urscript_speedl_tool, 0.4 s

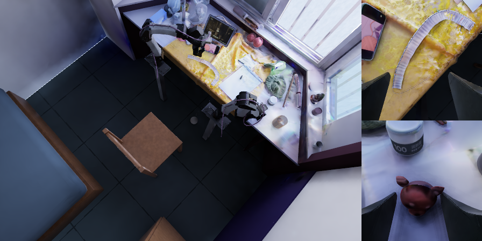R 625 1630 575, 85 27 46, 47 2 -88, 66. L 152 1428 976, 69 73 -5, -7 0 -100, 86. Camera 1650, 0 96 29, 100 0 0

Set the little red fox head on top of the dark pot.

speedl(in_tool([-0.001, 0.000, -0.001, 0.01, 0.01, -0.01]), a=5) # right
rq_move(179) # right
speedl(in_tool([0.000, 0.000, 0.000, 0.00, 0.00, 0.00]), a=5) # left
rq_move(0) # left
